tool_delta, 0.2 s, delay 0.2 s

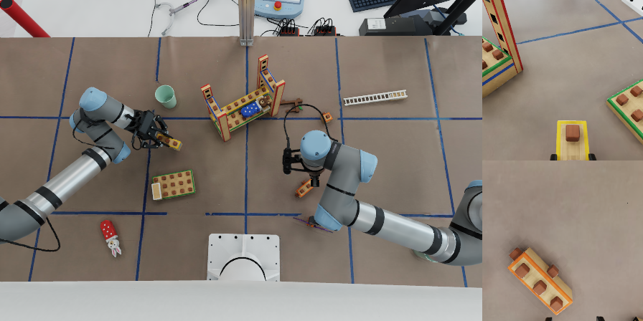R 245 1002 203, 22 97 -2, 6 1 100, 45. L -304 1028 331, 60 77 -22, -35 0 -94, 32. Camera 1103, -2 97 24, 100 2 0

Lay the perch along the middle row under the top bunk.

R538434500473477425501 L500500500500500500468
